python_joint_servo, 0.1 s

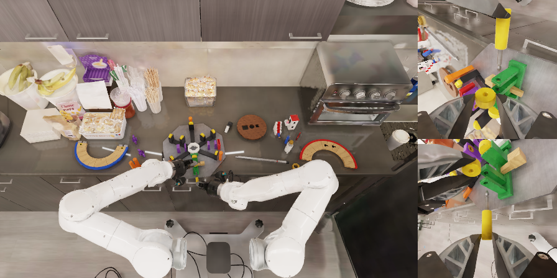R joints -162 55 139 -132 160 -27 -14, 339 82 67, 42 67 -61, 9 -70 -71, 12. L joints 140 26 -121 -122 19 -9 -11, 428 105 90, 44 -61 -66, -9 70 -71, 25. Camera -111 26 1234, 51 1 -86, 1 -100 -1
right.servo_j([-2.824, 0.958, 2.421, -2.307, 2.796, -0.466, -0.248])
right.gripper.move(0.012)
left.servo_j([2.447, 0.451, -2.104, -2.121, 0.338, -0.156, -0.195])
left.gripper.move(0.025)

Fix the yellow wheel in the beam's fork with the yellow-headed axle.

right.gripper.move(0.000)
left.servo_j([2.461, 0.476, -2.104, -2.089, 0.339, -0.200, -0.167])
left.gripper.move(0.000)
